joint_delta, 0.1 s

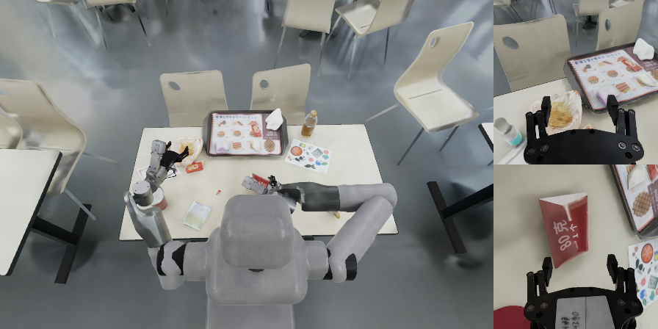R joints 77 43 -102 -132 95 57 -60, 357 -60 103, 58 17 -79, 78 -38 49, 69. L joints 5 14 -29 -126 -4 49 -47, 462 316 243, 92 -28 -26, -28 -96 1, 70. Camera -111 24 1198, 46 1 -89, 2 -100 1

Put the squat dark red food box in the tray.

R523500457489471490508501
